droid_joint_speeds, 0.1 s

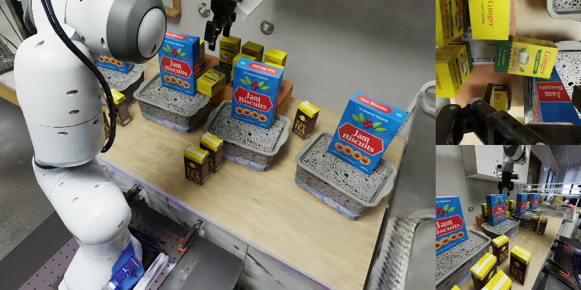R joints -16 10 21 -98 3 112 -88, 627 65 285, 6 13 -99, -100 -2 -6, 88. Camera -161 -398 790, 59 34 -73, 52 -85 2

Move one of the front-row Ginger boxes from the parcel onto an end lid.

[-0.01, 0.13, 0.05, 0.11, -0.05, -0.11, -0.65, 0.00]
